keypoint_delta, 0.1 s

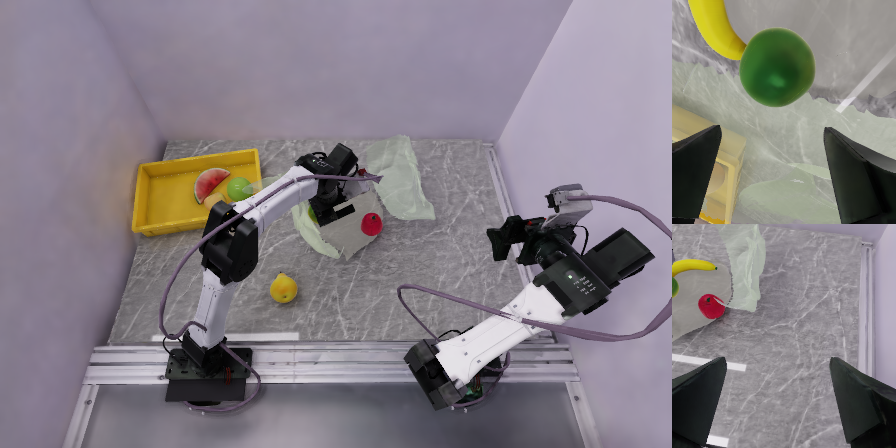R 355 608 366, -16 31 94, 98 -2 18, 84. L -43 843 576, 5 92 38, 42 33 -85, 85. Camera 952, 1 85 52, 100 -1 0

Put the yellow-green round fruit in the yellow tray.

R500500500495500499504500501 L504518510504500505503498504
